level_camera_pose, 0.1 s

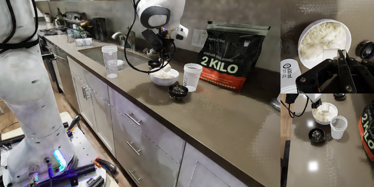R 115 269 802, -4 90 43, -44 -40 80, 3. Camera 415, 0 51 86, 100 0 0
R529567451496590543456460580003

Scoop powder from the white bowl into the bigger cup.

R528567449496591542455461580000
